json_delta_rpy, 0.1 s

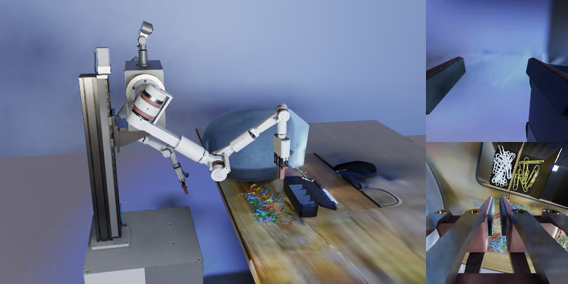R 628 -330 90, 7 8 -99, 19 -98 -7, 8. L 284 431 -336, 30 0 -95, 1 -100 0, 78. Base. Camera 24 -1959 873, 17 92 -34, 98 -18 0

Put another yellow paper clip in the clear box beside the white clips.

{"right": {"position": {"x": -4.4, "y": 2.7, "z": -2.3}, "rotation": {"roll": 0.2, "pitch": -0.4, "yaw": 1.1}, "grip": 0.09}}
